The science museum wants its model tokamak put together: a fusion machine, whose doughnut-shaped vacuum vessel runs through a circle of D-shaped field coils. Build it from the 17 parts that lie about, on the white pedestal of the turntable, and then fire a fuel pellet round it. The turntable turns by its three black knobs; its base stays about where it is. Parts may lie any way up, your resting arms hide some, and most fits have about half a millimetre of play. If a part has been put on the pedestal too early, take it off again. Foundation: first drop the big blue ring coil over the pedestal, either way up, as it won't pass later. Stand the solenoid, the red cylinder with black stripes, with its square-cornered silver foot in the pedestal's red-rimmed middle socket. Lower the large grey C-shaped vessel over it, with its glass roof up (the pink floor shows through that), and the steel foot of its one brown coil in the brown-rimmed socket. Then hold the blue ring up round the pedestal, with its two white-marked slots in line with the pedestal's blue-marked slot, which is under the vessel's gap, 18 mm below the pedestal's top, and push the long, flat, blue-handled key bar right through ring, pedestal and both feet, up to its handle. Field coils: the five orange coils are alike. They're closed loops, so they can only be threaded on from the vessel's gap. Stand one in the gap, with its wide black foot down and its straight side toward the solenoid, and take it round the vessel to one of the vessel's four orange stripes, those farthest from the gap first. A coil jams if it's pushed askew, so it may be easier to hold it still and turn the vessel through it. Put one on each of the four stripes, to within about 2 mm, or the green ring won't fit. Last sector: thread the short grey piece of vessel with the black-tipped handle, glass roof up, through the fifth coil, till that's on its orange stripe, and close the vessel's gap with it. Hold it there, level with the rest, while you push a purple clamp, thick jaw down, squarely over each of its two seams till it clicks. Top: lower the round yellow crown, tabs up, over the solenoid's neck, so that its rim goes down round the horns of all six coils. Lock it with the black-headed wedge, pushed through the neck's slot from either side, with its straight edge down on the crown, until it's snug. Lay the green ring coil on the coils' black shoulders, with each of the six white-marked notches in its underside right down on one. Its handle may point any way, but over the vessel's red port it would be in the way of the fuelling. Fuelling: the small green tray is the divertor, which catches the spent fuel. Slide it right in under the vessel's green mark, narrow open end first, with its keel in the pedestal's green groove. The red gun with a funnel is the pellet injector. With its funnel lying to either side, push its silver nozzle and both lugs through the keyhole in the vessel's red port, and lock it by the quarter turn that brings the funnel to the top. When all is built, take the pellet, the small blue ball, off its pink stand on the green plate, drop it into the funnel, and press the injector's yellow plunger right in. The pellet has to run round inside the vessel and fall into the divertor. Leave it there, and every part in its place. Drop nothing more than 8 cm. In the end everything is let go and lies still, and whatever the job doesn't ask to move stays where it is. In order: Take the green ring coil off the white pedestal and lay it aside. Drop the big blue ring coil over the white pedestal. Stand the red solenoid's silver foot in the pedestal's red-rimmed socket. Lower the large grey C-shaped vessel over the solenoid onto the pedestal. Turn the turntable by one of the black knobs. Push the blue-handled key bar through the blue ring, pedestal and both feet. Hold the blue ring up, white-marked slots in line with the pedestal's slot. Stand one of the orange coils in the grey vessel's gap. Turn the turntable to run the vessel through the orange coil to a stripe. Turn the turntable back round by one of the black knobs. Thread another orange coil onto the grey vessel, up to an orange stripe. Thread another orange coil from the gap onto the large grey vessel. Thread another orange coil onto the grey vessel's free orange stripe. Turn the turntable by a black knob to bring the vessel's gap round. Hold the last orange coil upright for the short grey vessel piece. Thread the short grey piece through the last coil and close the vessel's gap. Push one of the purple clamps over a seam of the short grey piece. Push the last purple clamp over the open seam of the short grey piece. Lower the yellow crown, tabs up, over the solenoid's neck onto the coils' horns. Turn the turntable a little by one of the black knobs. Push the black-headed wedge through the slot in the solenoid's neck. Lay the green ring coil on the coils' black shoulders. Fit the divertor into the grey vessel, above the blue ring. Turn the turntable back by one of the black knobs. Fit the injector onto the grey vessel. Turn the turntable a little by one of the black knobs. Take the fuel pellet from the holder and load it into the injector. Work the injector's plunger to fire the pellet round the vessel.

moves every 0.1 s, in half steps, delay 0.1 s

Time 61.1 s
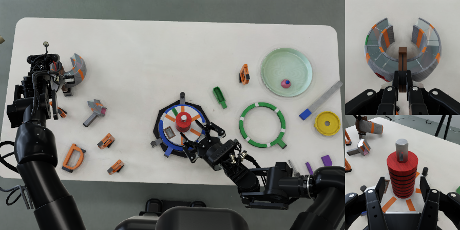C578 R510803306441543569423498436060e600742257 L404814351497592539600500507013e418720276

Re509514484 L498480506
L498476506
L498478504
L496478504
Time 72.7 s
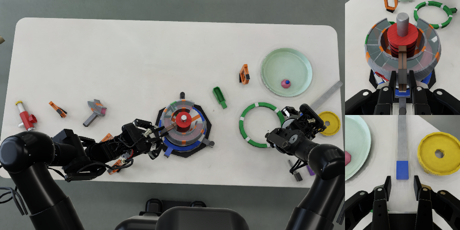C578 R613831320548578540436500577041e592724268 L491800302567564538549501413021e417704273

L471472483
L471470483
L471484485498498504500
L471498487494498508500e479484481
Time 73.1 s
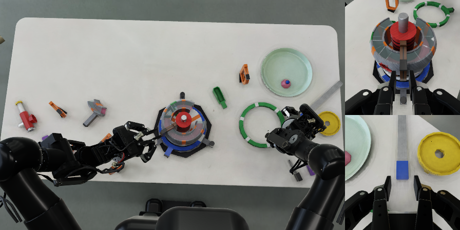C578 R613831320548578540436500577041e592724268 L486796299566565538549501413021e413700270

L473528487489500517510e498496498
L473552489487500523510
L484542493491502516506
L488548491491502514500
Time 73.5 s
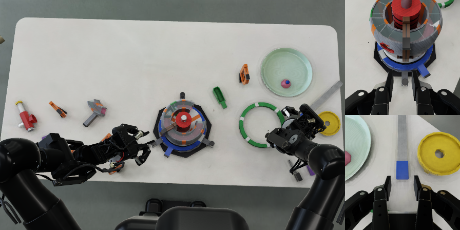C578 R613831320548578540436500577041e592724268 L480802297557575534550501413030e414700270

L485564489489500519500
L487560487489500519500
L502560490491502512500
L508564494492502510500
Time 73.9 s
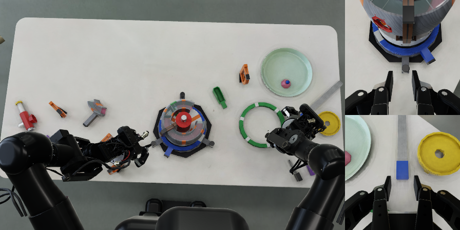C578 R613831320548578540436500577041e592724268 L477813295548583528550501413030e419703274

L508562492492502508500
L508536492496502504500
L512528499
L516528505
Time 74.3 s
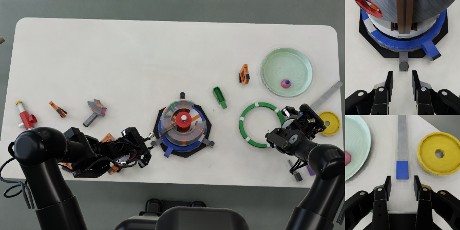C578 R613831320548578540436500577041e592724268 L479824295544586525549501413030e425711278

L516528503
L514522501
L512518501
L510514502
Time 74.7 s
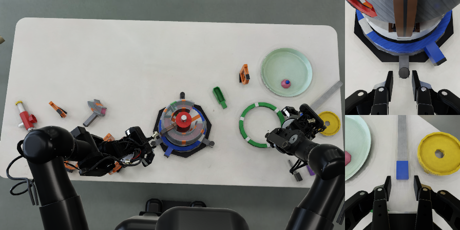C578 R613831320548578540436500577041e592724268 L481828296544586525549501413030e427715279

L510514500
L510514502
L510514502
L508510500
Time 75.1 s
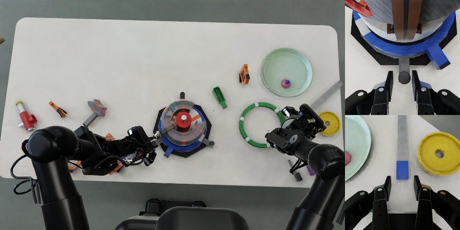C578 R613831320548578540436500577041e592724268 L482831297544586525549501413030e429718280

L506504498
L504502498
hold
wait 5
R508512506 L500500500500500500487
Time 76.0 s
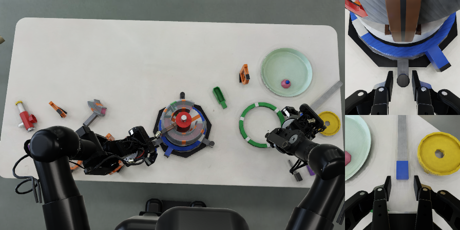C578 R613831320548578540436500577041e591725268 L483831297544586525549500413030e429719280

R519524513 L500500500500500500487
R521528511 L494500510500500500492
R517526511 L489498521
R510522510 L482500541
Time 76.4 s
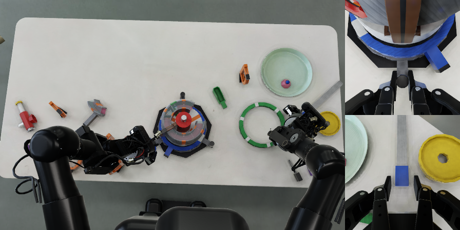C578 R617835322548578540436500576041e591728267 L483831298545586524548499412019e429719280

R508518506 L479500555500502502500
R504510502 L481500563
R502506500 L485498563
R500502500500500500460 L495500560502502500500
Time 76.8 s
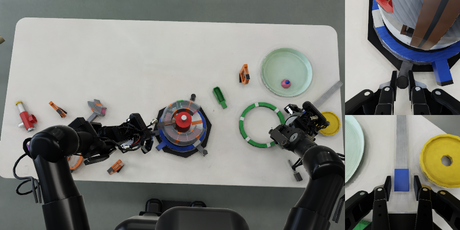C578 R618837324548578540436500577041e590732267 L480831308545586523547499412019e429719280

R498502498500500500460e490498506 L499500562
R498502498500500500473e490496506 L507500562
R498502498498498500476 L513500559502502502500
R498502498500500500476 L517500551
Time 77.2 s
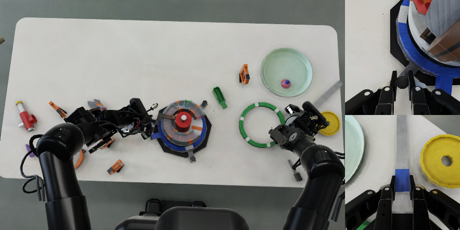C578 R618837324548578540435500576024e589732268 L481831321545586522546499411019e433723281

R500500498500500500476 L518502543
L516502533
L509502518
L500502506
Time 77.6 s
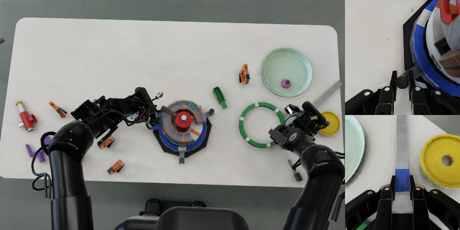C578 R618837324548578541435500576024e589731268 L484831327545586523545500411019e437726281

hold
R500492500
R500484500
R504486502
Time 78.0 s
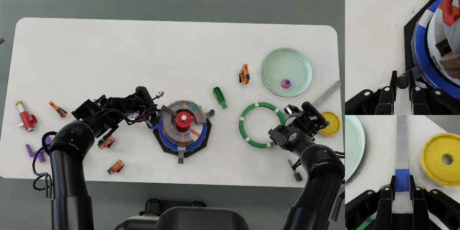C578 R617837323547579540435500576024e589730268 L485831327545586523545500411019e437726281

R508484506
R506482504
R506478504
R508478504
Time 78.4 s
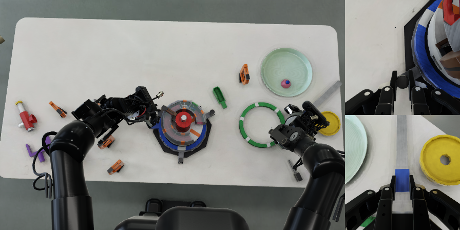C578 R617835323547579540435500576024e590728268 L484831327545586523546500411018e437726281

R508478506 Le490506498
R508484506 Le490506498
R506490506e492492504
R506494504e492494504
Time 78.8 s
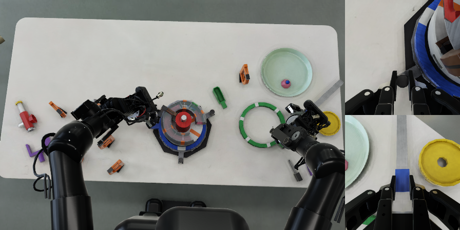C578 R617832323547579540435500576024e590726268 L484832327545586523546500411018e436727281

R502494506
R500496506
R502496504
R502496504
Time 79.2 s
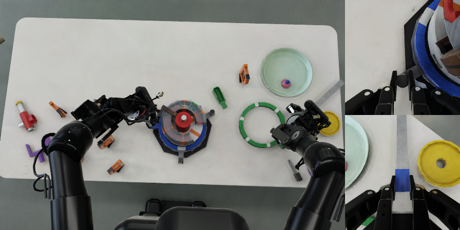C578 R618832323548578540435500576024e589725269 L484832327545586523545500411018e436727281

R502496502
hold
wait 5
L500498500500502500509
L500500500500502500509
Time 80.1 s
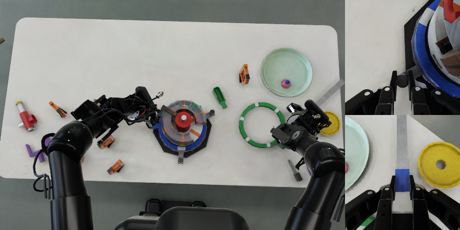C578 R618832323548578540435500576024e589725269 L484831327545586523545500411020e436727281

L502500500500500500506
hold
L502500496
hold
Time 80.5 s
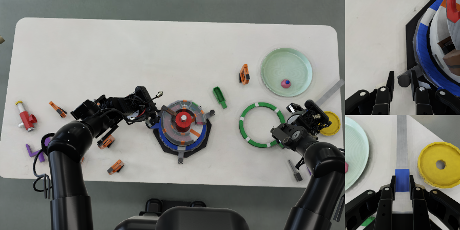C578 R618832323548578540435500576024e589725269 L484831328545586523545500411027e435727281

hold
L494486496
L488474493
L482468497
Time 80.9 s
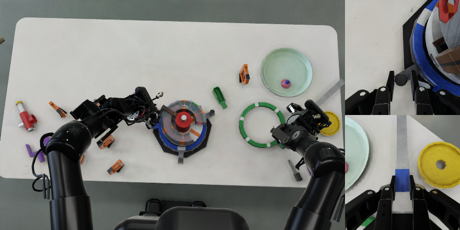C578 R618832323548578540435500576024e589725269 L483829326545586522545500411027e434724281

L480466495
R504480506500496498490 L486468491500508502500
R508458510500490496490 L491470488500514502500
R515438515502478494490 L497472480500524506506
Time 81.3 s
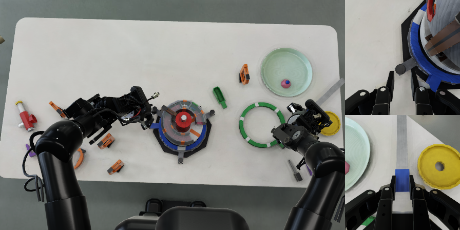C578 R618829324548578541434501575024e590723269 L481824325545587521542500409027e432718280

R519432517502468490490 L499476472500532508506
R514456509500482494490 L501484484500520504500
R506466504500480494490 L495490482498520506500
R502460504500468492490 L491492472498530510500
